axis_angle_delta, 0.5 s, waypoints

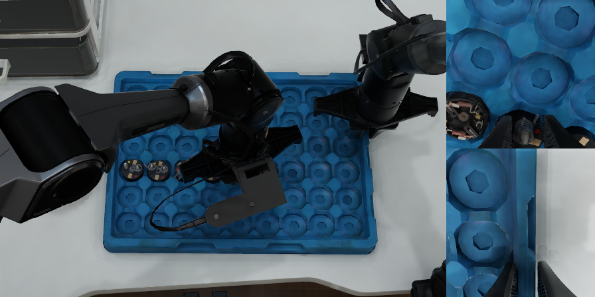R 271 -249 30, 1 0 -100, -9 -100 0, 12. L 212 -64 33, 0 0 -100, -27 96 0, 18. Camera -160 -11 970, 40 -3 -91, -8 -100 0

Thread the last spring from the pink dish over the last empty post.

right position: 0.0 0.0 0.0; rotation: -1.00 0.00 -0.03 0.6; gripper: 0.0
left position: 1.5 6.9 3.0; rotation: 0.25 -0.82 0.51 8.9; gripper: 3.2
